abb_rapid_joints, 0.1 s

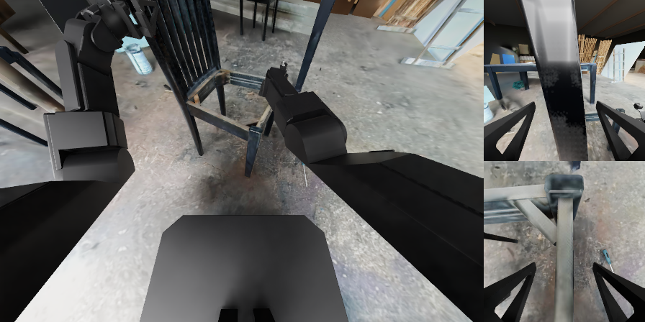R joints -60 -8 13 -26 -10 -36 51, 818 -149 396, 52 -22 -82, -39 -92 0, 90. L joints 48 -23 3 70 34 -30 -27, 780 301 697, 91 -39 15, -39 -92 0, 99. Torso joints 300. Base. Camera 218 23 808, 50 -2 -86, 0 -100 2
T_ROB_R: MoveAbsJ [-60.3,-8.2,13.0,-26.4,-9.8,-36.1,51.3], vmax, fine, tool0;
T_ROB_R: g_MoveTo 89.9;
T_ROB_L: MoveAbsJ [48.1,-22.8,2.7,69.8,34.1,-29.6,-26.5], vmax, fine, tool0;
T_ROB_L: g_MoveTo 99.2;
Set_torso [300.0];
Set_base [0.0,0.0,0.0];

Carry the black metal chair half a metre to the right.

T_ROB_R: MoveAbsJ [-60.3,-7.9,13.0,-26.4,-9.7,-36.1,51.3], vmax, fine, tool0;
T_ROB_R: g_MoveTo 89.7;
Set_base [-0.1,0.0,0.0];
